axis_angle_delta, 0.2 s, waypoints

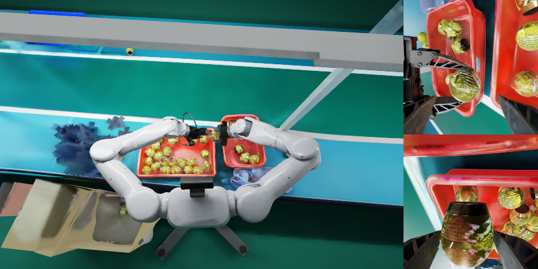R 387 -98 161, 11 59 -80, -99 6 -9, 54. L 381 -46 204, 6 -72 -69, 2 69 -72, 69. Camera -14 -18 1310, 34 0 -94, -3 -100 -1

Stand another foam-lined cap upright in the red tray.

right position: -0.1 0.5 0.0; rotation: 0.26 -0.56 0.79 1.9; gripper: 2.5
left position: 0.1 0.0 0.0; rotation: -0.85 -0.41 -0.34 1.0; gripper: 7.0
